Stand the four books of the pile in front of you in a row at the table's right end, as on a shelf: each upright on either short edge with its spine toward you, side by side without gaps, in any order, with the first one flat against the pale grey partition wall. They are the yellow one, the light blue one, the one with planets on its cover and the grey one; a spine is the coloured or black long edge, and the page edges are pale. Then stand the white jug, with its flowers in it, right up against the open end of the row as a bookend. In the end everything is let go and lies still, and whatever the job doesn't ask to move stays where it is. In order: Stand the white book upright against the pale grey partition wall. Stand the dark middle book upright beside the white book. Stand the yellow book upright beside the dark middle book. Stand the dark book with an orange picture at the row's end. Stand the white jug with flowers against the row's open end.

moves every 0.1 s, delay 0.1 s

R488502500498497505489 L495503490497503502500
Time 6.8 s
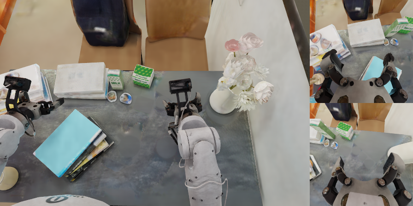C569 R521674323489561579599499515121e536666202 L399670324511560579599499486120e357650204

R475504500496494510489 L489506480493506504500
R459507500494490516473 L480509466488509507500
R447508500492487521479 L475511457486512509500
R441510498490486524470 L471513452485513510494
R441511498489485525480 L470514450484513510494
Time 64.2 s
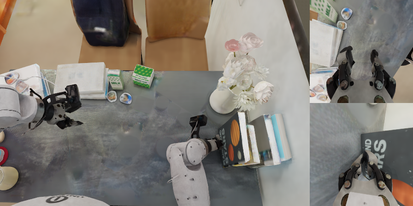C569 R567715289567567531571430500000e533665192 L428678306547587517534500406049e341621242

R520500499
R520499499e495501498
R520499499e493501498
R519500498
R517501498
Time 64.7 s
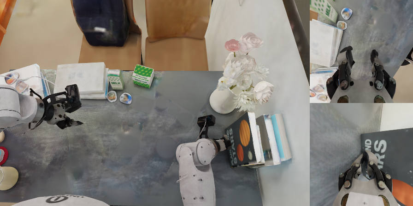C569 R575715289567568531571430500000e532665192 L428678306547587517534500406049e341621242

R516500499
R516499499
R511499499e497501500
R507499499e495501500
R504500499
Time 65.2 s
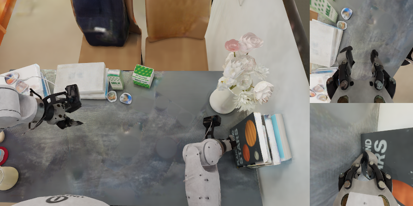C569 R580715289567568531571430500000e533665192 L428678306547587517534500406049e341621242

R503500499
R503499499
R504499499
R504499499
R503500499
R491495500502500501500
R478490500503500501500
R473483506517499507500
R475479511529497513500
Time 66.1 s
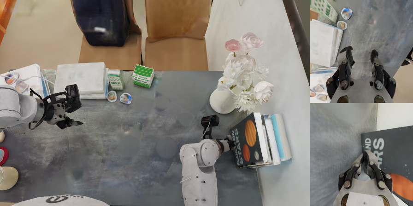C569 R573711291564566539574433493000e529664187 L428678306547587517534500406049e341621242

R481474509536497516500
R480473509539497518500
R479473506539498521514
R480474504537499523507
R480477501532500529517
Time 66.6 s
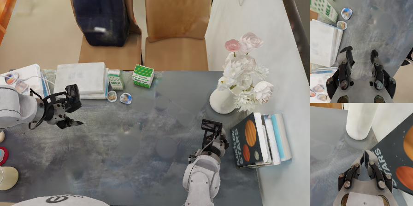C569 R563697298544544579590473465005e522658172 L428678306547587517534500406049e341621242

R479480500528499534512
R480478499526499536525
R481478499526499537518
R480480499526499537527
R480481499525499537518
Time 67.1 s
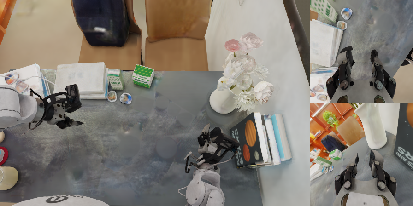C569 R552685299522515596583548473036e512654166 L428678306547587517534500406049e341621242

R485484501523500539527
R491485505521501540519e497504507
R501489509517501541528e504507510
R506492512514501542519
R511492513513502543528
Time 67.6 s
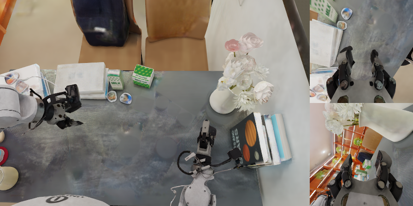C569 R549677301523491597520598505081e508656170 L428678306547587517534500406049e341621242

R512492513513502544520
R512493514513502543528
R511494514513502543518e499507514
R514501519511503544515e500509518
R514508524509503544506
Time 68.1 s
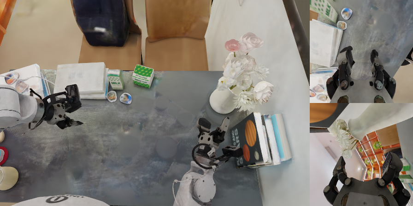C569 R556675307536492593445579528117e506660178 L428678306547587517534500406049e341621242

R517511527508504544500
R520514528508504544500
R519513526507504540500e501510530
R517511523506503535500e505508526
R511507518504501525500
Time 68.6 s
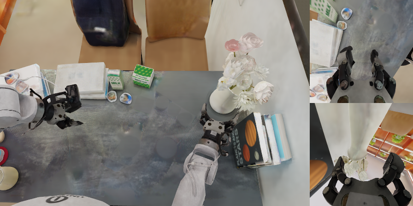C569 R565684319542509590410516540119e504664191 L428678306547587517534500406049e341621242

R509504514503502518500
R504501508502501509500
R500499504501500503500e505501501
Re506501497
hold
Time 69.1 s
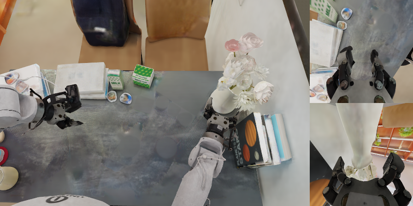C569 R568685322542513590409500542119e505666197 L428678306547587517534500406049e341621242

hold
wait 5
R506500509
R512500518
R517498526
R518498529
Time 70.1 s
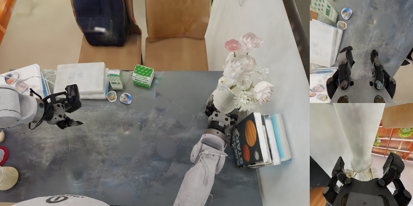C569 R571685327541514590409500542119e508667200 L428678306547587517534500406049e341621242

R515498526
R511498522
R508499519
R508499518
R505499511500500500460
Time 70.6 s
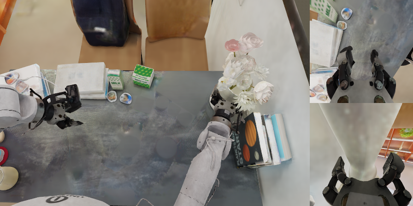C569 R577685338541514590409500542119e514668210 L428678306547587517534500406049e341621242

R503498504500500500460
R501499501500500500460
R500500501500500500460
R500500501500500500460
R500500501500500500460
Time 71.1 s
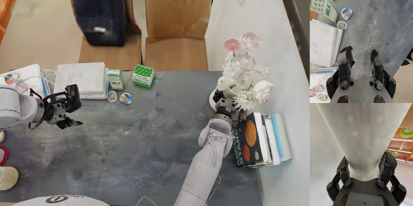C569 R578685339542514590409500542093e515668211 L428678306547587517534500406049e341621242

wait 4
R495492497
R490484494
R479483484
R472485476502499499490
R469493466501497500490
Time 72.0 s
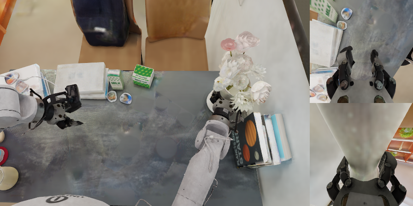C569 R572681335541514590409501542093e511667207 L428678306547587517534500406049e341621242

R471495461
R481496455501498500490
R489496452501497500490e499487449
R499497450501498499490e507485448
R501498450501497498490
